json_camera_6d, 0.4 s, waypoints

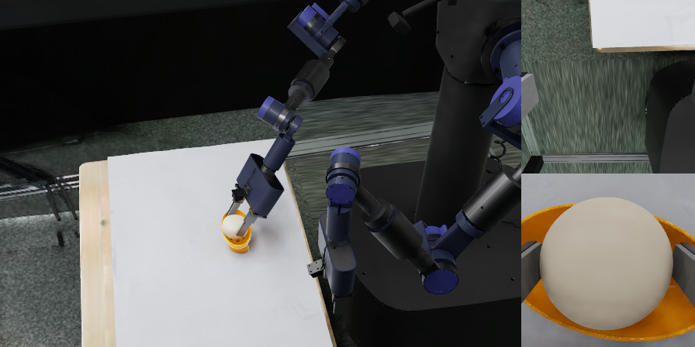R -63 128 2082, -48 79 39, -36 -58 73, 71. L 156 255 1725, 1 72 69, -15 -68 71, 90. Camera 1598, 0 -72 -69
{"right": {"position": [-0.063, 0.128, 2.082], "rotation": [-0.802, -0.207, -0.561, -0.362, -0.579, 0.731], "gripper": 0.071}, "left": {"position": [0.156, 0.255, 1.725], "rotation": [-0.988, 0.116, -0.104, -0.155, -0.684, 0.713], "gripper": 0.090}}

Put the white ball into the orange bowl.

{"right": {"position": [-0.064, 0.129, 2.083], "rotation": [-0.807, -0.205, -0.553, -0.361, -0.570, 0.738], "gripper": 0.086}, "left": {"position": [0.156, 0.254, 1.725], "rotation": [-0.988, 0.115, -0.103, -0.154, -0.684, 0.713], "gripper": 0.090}}
